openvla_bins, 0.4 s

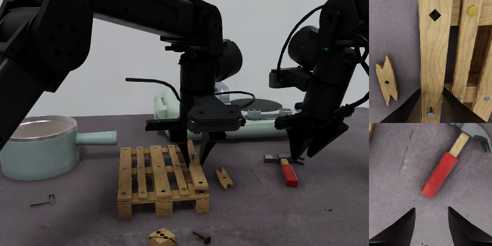R 213 54 636, -12 85 51, 89 -14 44, 35. L 18 67 646, -2 88 47, -99 5 -13, 22. Camera 315, 0 -95 -30

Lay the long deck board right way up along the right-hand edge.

128 128 128 128 128 128 105 128 130 128 130 127 120 31
